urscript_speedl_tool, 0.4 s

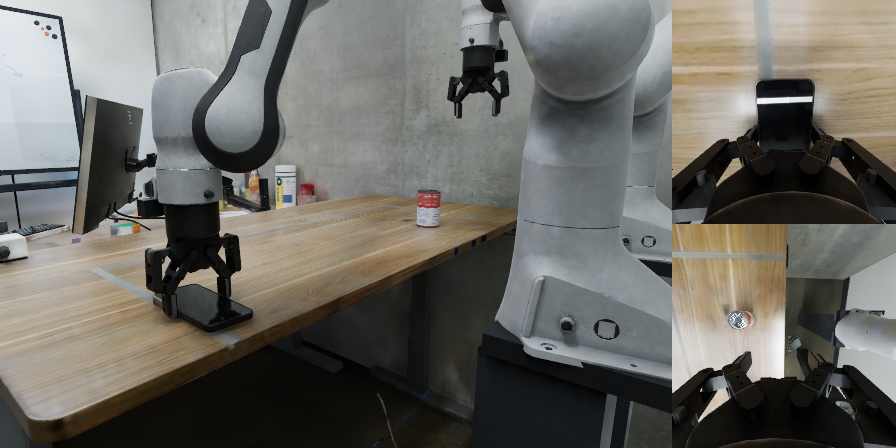R 352 -53 1102, 2 100 -1, 78 -2 -63, 85. L -207 244 606, 0 100 0, 67 0 74, 77. Camera 256, 0 20 98, 100 0 0

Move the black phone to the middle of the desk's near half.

speedl(in_tool([0.000, 0.000, 0.000, 0.00, 0.00, 0.00]), a=5) # right
rq_move(0) # right
speedl(in_tool([0.001, 0.010, -0.026, 0.00, 0.00, 0.00]), a=5) # left
rq_move(146) # left
